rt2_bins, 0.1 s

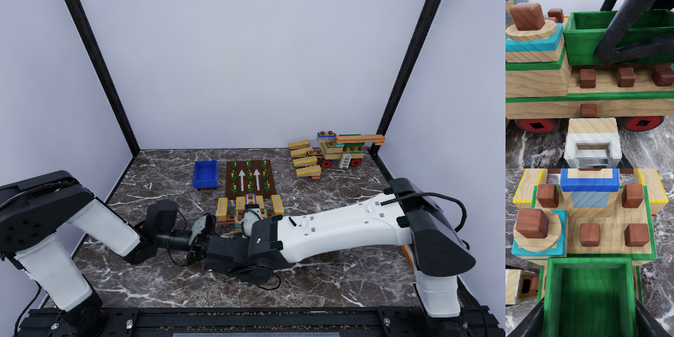R 171 10 118, 76 5 -64, 6 -100 -1, 52. L 181 99 65, 4 -94 -34, -100 -5 1, 31. Camera -179 3 660, 76 1 -65, 0 -100 -1

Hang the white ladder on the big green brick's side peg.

0 128 128 128 128 128 128 225 128 128 128 128 128 128 255
